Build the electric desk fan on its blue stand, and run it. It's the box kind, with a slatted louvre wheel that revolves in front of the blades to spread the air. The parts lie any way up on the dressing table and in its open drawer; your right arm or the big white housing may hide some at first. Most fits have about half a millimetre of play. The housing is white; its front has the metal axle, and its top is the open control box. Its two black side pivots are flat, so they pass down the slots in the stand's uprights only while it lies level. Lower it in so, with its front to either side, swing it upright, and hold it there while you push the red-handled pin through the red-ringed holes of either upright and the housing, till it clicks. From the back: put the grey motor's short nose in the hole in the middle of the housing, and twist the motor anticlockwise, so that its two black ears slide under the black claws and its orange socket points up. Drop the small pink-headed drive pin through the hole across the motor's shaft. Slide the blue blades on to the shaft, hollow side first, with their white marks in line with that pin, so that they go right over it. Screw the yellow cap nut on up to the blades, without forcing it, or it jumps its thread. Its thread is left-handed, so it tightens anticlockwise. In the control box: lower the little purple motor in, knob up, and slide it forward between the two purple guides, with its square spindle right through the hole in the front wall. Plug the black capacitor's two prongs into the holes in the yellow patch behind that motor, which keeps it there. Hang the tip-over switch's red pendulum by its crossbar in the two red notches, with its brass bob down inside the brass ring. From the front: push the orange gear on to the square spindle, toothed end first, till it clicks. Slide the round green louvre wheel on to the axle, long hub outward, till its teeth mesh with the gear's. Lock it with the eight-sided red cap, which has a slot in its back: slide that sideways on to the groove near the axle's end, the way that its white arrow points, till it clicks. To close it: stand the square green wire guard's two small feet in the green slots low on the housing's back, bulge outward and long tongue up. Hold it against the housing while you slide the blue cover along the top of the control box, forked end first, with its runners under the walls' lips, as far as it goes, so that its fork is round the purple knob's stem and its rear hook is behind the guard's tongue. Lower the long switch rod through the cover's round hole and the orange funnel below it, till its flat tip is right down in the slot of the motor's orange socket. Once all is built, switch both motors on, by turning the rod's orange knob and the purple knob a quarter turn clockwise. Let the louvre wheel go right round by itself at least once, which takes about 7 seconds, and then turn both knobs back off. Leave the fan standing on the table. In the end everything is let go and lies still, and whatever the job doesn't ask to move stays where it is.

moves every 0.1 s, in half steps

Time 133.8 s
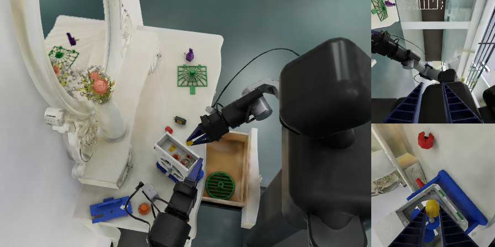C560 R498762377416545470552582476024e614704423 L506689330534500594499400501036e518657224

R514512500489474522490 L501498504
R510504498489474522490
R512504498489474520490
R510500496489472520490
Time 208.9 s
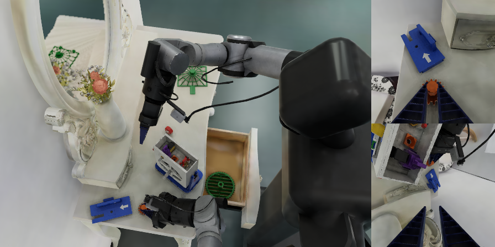C560 R461721357477581446491443419026e536689420 L454778321415549522524499597018e515700254

L500446502507498493490
L503444504514496486490
L499440506519496481490
L503446508524496474490
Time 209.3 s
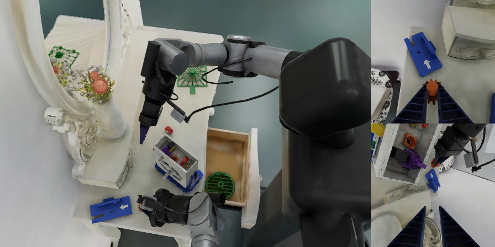C560 R461721357477581446491443419026e536689420 L455767320421557524519486597018e512691247

L501444506524496474490e497454454
L501444506524496474490e501456457
L501444506526494474490
L499442506524494474490
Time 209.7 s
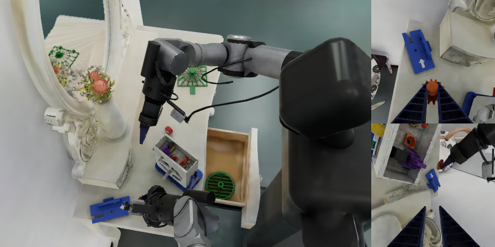C560 R461721357477581446491443419026e536689420 L455757320434568532509465593018e511681238

L499444506524494474490
L497444505525494476490
L499444504523494476490
L499444506523496476490
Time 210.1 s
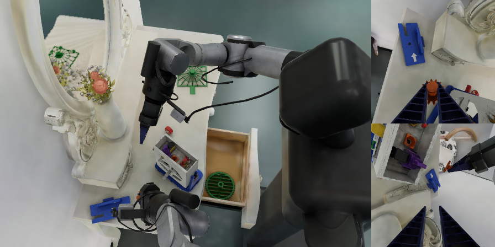C560 R461721357477581446491443419026e536689420 L456746322447574542496449586018e512670233

L497446509525494476490
L495446509522492474490
L499448516522494474490
L497450519523494476490e505492493
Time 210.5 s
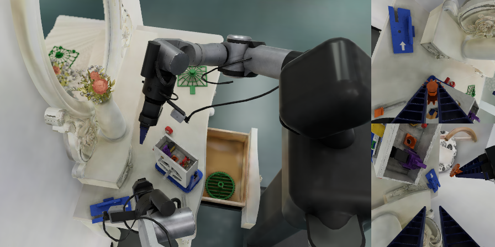C560 R461721357477581446491443419026e536689420 L457736325461575553481437575018e512663231

L502464528523492476490e500508500
L506474536524492474490
L513490544524494472490
L509500545522492472490
